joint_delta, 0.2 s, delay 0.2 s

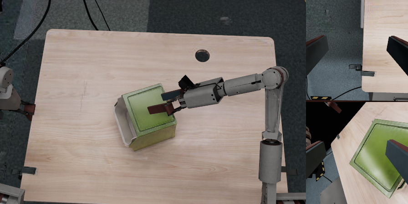R joints 134 -94 -92 -79 57 106 -16, 488 -7 206, 1 83 -56, 71 -40 -58, 78. L joints -114 -86 103 -112 -11 134 -18, 475 404 97, 0 2 -100, -1 -100 -2, 78. Camera 64 -17 1205, 39 2 -92, 4 -100 0

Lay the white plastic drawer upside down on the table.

R500500500501499500501500 L500492475515482494509500
